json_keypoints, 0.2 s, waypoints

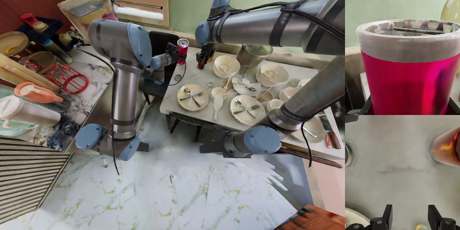R 553 -198 136, -1 -1 -100, 50 -87 0, 49. L 705 -55 101, 71 -64 -28, -67 -74 -1, 81. Camera -70 3 648, 38 2 -92, 2 -100 -1
{"right": {"points": [554.2, -197.2, 256.3, 535.8, -168.2, 136.4, 570.1, -227.6, 136.3]}, "left": {"points": [619.1, 21.9, 134.2, 670.8, -92.7, 100.4, 738.6, -17.8, 101.1]}}

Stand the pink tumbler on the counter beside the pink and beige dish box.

{"right": {"points": [544.4, -207.2, 253.7, 526.1, -177.8, 133.7, 560.8, -237.9, 133.7]}, "left": {"points": [617.0, 30.0, 140.5, 678.3, -77.0, 107.9, 733.6, -10.3, 107.9]}}
